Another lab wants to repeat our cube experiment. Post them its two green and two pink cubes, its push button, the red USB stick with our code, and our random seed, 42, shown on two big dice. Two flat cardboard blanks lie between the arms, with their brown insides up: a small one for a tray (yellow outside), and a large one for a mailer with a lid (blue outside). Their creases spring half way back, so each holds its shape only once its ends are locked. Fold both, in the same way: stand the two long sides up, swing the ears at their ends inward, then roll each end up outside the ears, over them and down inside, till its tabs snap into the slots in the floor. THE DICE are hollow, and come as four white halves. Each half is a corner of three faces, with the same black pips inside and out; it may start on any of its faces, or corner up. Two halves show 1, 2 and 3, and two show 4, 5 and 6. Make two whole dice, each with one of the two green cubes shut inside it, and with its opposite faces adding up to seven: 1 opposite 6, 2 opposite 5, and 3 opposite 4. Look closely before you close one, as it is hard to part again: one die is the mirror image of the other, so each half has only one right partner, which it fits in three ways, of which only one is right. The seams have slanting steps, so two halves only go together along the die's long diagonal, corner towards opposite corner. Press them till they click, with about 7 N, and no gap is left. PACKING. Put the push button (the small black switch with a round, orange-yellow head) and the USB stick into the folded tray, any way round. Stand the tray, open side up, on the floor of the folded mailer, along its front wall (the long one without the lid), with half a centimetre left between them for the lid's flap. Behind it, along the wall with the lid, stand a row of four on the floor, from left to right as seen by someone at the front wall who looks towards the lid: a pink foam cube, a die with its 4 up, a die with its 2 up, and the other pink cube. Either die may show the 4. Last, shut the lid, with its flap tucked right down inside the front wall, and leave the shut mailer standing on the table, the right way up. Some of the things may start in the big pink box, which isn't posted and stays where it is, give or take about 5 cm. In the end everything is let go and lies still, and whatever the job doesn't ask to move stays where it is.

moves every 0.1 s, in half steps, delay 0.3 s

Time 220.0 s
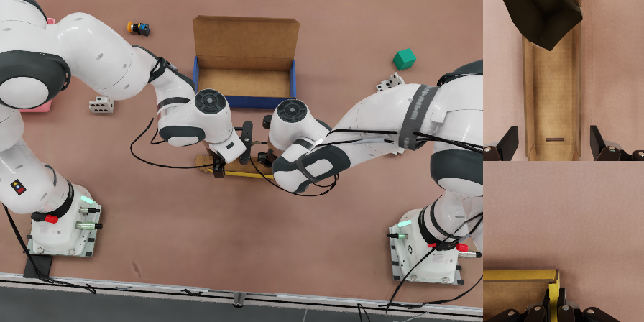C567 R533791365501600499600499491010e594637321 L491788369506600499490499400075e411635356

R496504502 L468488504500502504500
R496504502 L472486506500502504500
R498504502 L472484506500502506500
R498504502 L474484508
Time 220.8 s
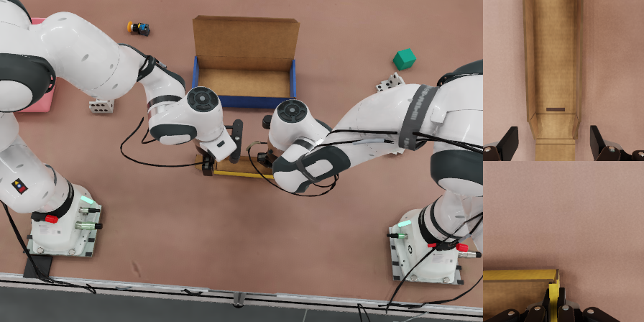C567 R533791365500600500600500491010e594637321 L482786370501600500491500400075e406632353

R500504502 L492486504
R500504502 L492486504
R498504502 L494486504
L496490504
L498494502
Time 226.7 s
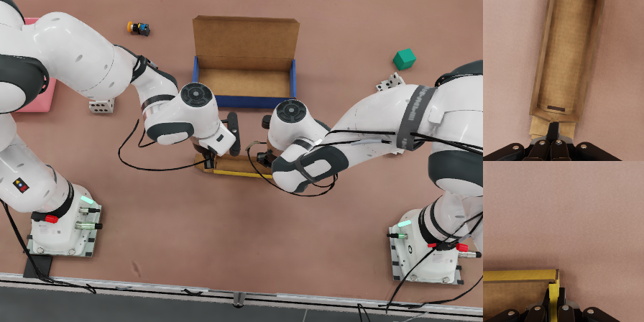C567 R532791365500600500600500491010e593637321 L481783370505600498515497401000e403631351

L442506510488402492500
L444506512490400494500
L444504512490400494500
L450510512492408494500
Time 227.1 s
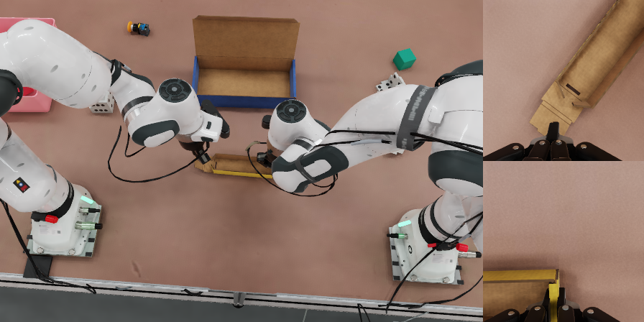C567 R532791365500600500600500491010e593637321 L473780370509600498559493420000e397627344

L456516512492416492500
L470546510492426492500
L484574506492436490500
L494570502494456494500
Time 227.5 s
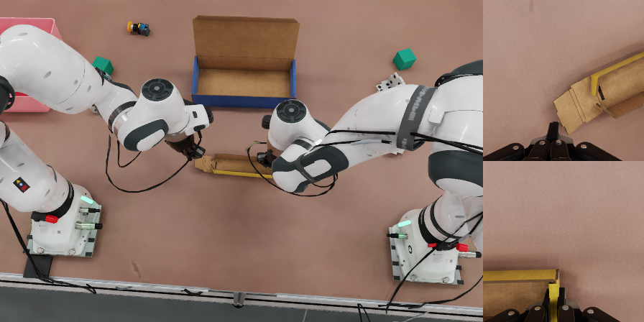C567 R532791365500600500600500491010e593637321 L466782371512599497590488458000e395627342

L500562498494474498500
L502544500494486500500
L506526504496492498500
L508516508496494498500
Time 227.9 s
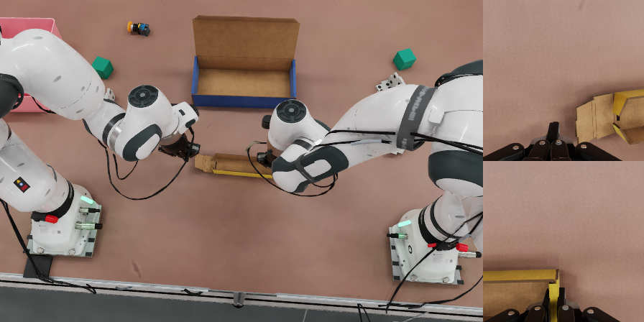C567 R532791365500600500600500491010e593637321 L462787371517599500597483485000e398628345

L508512508
L506512508
L504512504
L502510502
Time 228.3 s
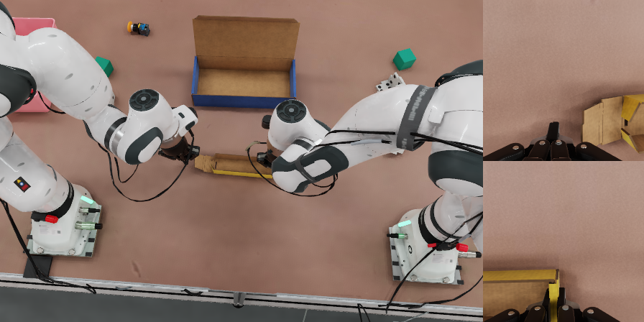C567 R532791365500600500600500491010e593637321 L462790371517599499598483489000e401629348

L502506500
hold
hold
L498496500
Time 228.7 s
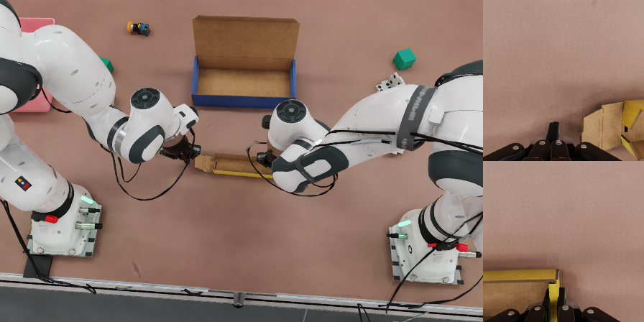C567 R532791365500600500600500491010e593637321 L463791372517598498598482491000e402630351

L498496500
L498496500
L498496500
L498496500
L498496500
L498496500
L498496500
L498496500
L498496500
L496496500
L498496500
L496496500
L516500496502498500500
L534504490
L554504488
L568504489
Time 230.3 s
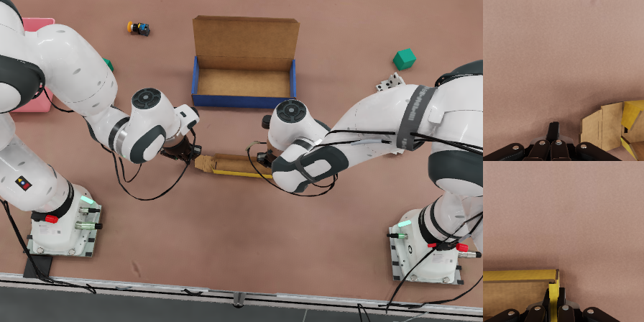C567 R532791365500600500600500491010e593637321 L463792372518598498598482490000e403631351

L566500493498496504500
L556502496498496510500
L546500500498496510500
L540498502498498508500
